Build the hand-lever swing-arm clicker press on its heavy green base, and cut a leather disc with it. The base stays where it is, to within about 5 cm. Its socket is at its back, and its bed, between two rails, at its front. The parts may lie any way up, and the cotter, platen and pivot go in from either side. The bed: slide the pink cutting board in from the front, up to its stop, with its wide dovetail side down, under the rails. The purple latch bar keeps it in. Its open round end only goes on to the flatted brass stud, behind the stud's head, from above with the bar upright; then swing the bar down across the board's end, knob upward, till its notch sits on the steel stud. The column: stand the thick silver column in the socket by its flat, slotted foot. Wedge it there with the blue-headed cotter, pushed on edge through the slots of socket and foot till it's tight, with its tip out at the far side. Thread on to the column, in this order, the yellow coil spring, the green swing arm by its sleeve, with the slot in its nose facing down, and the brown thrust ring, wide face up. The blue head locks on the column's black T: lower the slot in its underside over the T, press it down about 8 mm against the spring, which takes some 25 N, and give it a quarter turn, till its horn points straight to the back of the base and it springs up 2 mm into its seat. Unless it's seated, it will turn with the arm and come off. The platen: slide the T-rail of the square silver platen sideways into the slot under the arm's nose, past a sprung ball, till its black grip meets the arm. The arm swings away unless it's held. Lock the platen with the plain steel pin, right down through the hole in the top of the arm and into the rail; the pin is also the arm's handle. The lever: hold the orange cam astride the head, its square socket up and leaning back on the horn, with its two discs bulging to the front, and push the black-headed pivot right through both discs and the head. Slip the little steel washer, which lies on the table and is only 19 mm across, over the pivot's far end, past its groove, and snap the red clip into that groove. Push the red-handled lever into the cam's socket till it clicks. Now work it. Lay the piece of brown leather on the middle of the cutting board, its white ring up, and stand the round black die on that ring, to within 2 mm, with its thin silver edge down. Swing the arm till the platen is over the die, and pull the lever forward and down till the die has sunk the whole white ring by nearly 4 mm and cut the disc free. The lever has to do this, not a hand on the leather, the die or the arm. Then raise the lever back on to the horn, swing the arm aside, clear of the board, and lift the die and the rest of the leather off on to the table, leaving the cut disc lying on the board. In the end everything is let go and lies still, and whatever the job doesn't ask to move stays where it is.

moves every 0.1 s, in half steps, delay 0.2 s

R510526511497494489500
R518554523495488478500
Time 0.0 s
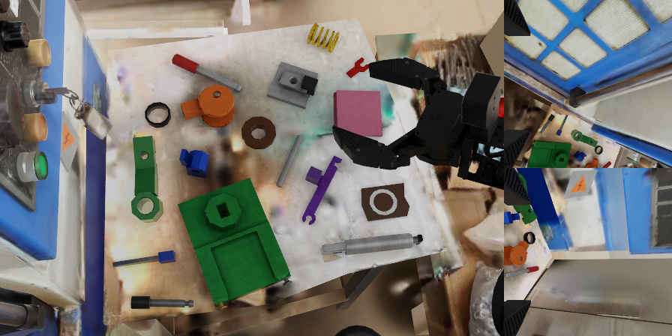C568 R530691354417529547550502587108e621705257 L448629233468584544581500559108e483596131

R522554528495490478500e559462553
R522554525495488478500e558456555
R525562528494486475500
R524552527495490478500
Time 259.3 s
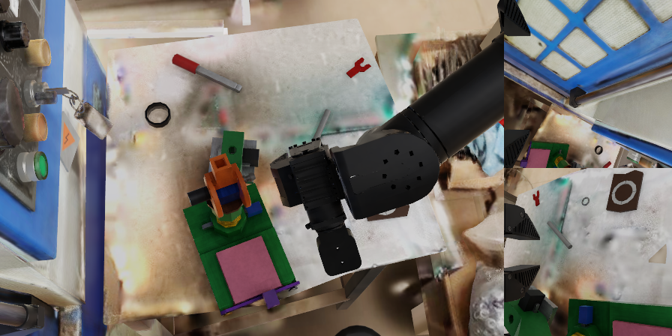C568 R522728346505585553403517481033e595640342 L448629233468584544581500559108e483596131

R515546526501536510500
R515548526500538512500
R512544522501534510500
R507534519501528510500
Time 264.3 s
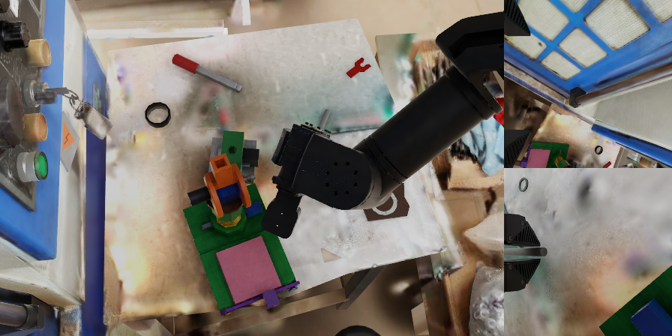C568 R529756363520587545409500541010e585655342 L448629233468584544581500559108e483596131

R500500500500500500491
R500500500500500500491
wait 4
R501468498
R499434497499500502491
R488430493490494515491
R484444480481490523491
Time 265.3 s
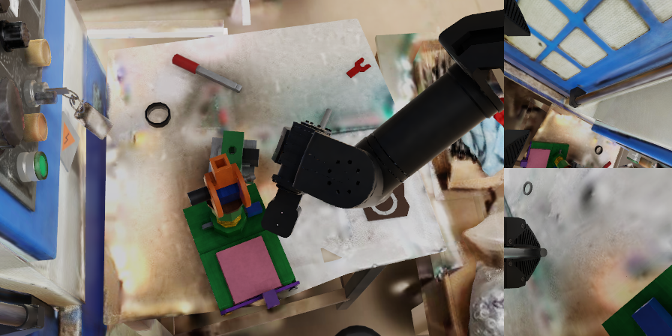C568 R529750362520587545409500541011e590652342 L448629233468584544581500559108e483596131

R477444481476494527491
R470444484475496529491
R466444490474502526491
R463444491472508522491
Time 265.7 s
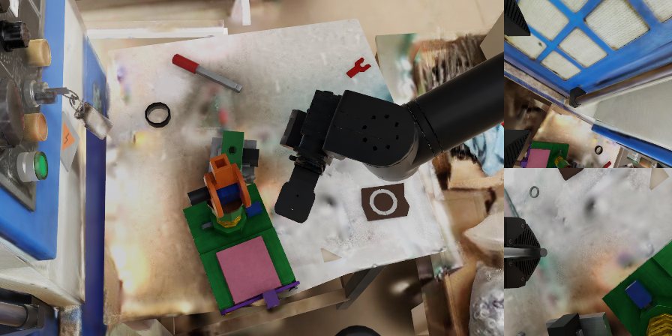C568 R525740357502596529407491536011e603647339 L448629233468584544581500559108e483596131

R458444500472514518491
R457446504473516516491
R456450503473516516491
R457452501472516515491
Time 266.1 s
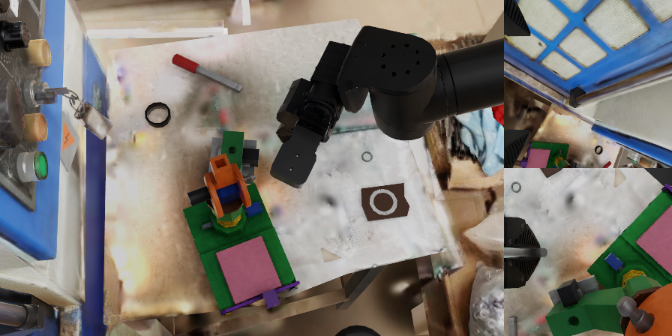C568 R517731354490599507412489546011e608645338 L448629233468584544581500559108e483596131

R461454502469514516491
R463454503469512516491
R467456503471512517491
R469458500471510517491
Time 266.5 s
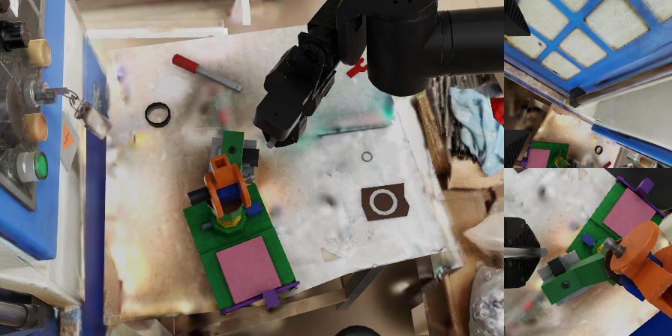C568 R509722352479597484418492557011e607643338 L448629233468584544581500559108e483596131

R474464500469508519491
R477466500469506519491e497516501
R479470499469506519491e497518501
R478474498468508520491
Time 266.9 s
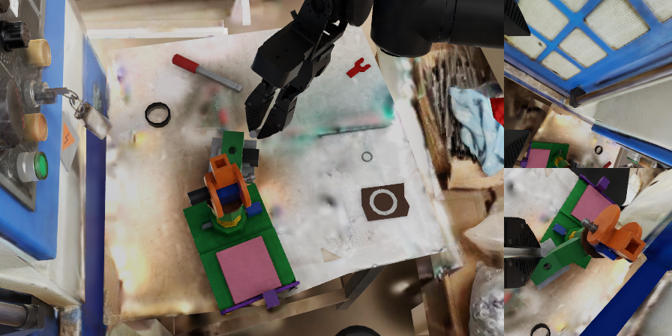C568 R503713351465587465423495563011e606644338 L448629233468584544581500559108e483596131

R481482500469508519491
R483484501471510520491
R486492500476510520491
R489500503479512518491
